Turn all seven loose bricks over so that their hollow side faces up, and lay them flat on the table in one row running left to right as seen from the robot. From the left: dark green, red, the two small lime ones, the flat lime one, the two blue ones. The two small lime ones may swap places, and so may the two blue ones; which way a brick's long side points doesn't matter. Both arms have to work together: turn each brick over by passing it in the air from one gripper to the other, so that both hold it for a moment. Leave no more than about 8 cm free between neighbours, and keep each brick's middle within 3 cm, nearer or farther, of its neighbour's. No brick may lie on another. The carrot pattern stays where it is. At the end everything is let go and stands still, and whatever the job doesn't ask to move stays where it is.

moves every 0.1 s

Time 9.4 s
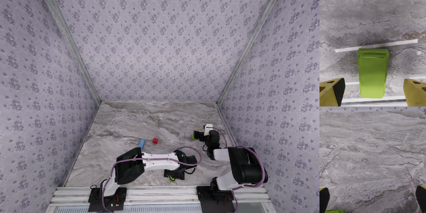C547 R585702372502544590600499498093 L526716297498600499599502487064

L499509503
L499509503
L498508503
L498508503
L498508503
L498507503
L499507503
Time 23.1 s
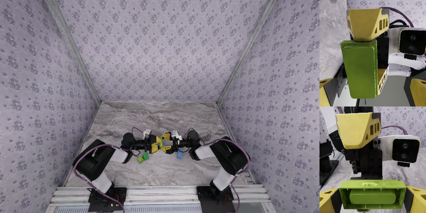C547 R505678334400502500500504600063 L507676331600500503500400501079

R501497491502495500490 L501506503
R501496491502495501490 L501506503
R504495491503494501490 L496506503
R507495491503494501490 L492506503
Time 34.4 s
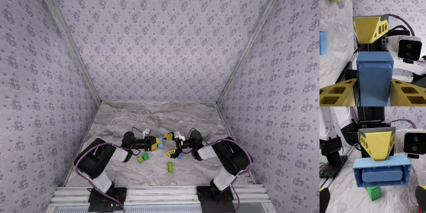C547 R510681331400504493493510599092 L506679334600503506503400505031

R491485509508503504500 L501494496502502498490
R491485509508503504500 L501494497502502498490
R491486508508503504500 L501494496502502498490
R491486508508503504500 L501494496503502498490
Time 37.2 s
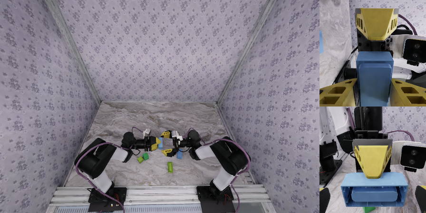C547 R505677332400501496496502600083 L506677333600501504501400503031

R500501500500500499461
R500501500500500499479
R500501499500499499491
R500501499500499499491
R500501499500499499491
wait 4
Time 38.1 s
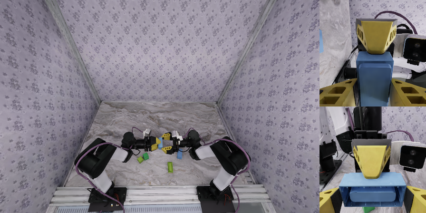C547 R505677333400501496496502600063 L506677333600501504501400503031

L500499500500500500533
L501499500500500500533
L501499500500500500521
R500497499
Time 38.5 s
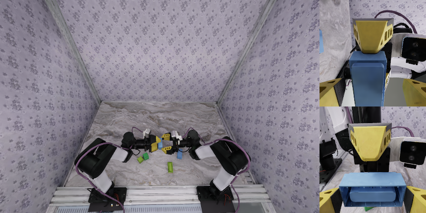C547 R505679333400502496496504600063 L506677333600501504501400503063

R500495499
R500495499
R500495499
R504495499 L496499500
R507495499 L492499499
R513497498502500498490 L485501499502502504500
R519499495501499493490 L479502497503503507500
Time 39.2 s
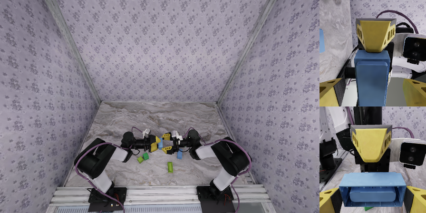C547 R506677333400503496496503600063 L505678333600503503503400503063

R526504492501499485490 L474505496505506514500
R529512489499498478490 L474507493507509519500
R530521485497498473490 L477512490507511523500
R532531482493497470490 L476520486505512526500
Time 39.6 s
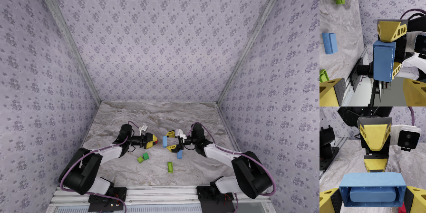C547 R513674333402519498497495600063 L500676335599516501516402492063

R537540475491498468490 L474528481504513529500
R541541472491499466490 L472528477505514531500
R544538470493499466490 L470526476507514532500
R543535469494499467490 L469527475507515533500
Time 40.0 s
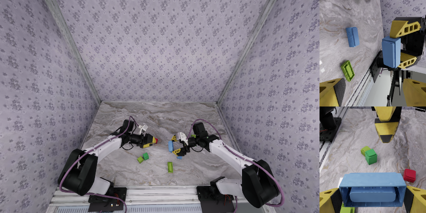C547 R523681328412547497496498600063 L496680334592539495537409481063

R543533470494499468490 L469529474505514533500
R543529471495500468490 L469531474502513532500
R543526474496500469490 L471530474502512530500
R543524475497500469490 L473525478503512529500
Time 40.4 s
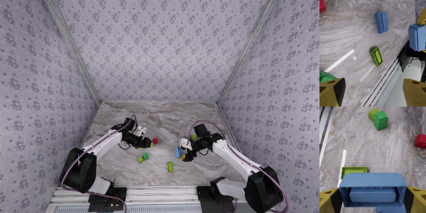C547 R533687322427568497495499600063 L489687331578562492557424470063

R543523476497500469490 L476521480504512528500
R543522476497501469490 L476519482504511528500
R543521477497501470490 L475519484504511528500
R542520476497501470490 L474518485504510528500
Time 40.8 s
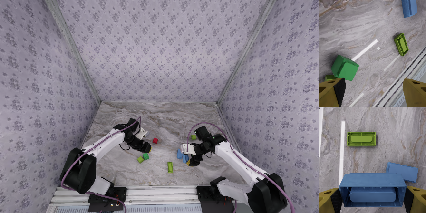C547 R545693317452588498496499600063 L484694328556582491572446456063

R541519478497501469490 L474518486504510528500
R539519478496501469490 L474519487505510528500
R536522480496502468490 L474520488505510528500
R534524483496504468490 L475520489505509528500
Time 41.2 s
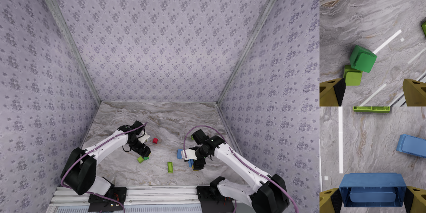C547 R553697312477597499491499600063 L480699326534594494577469444063

R530529485497506471490 L475519489504509529500
R528535486496507474490 L475518489504508530500
R524537489496508481490 L476514490503506527500
R517533494497507488490 L478510492502504522500
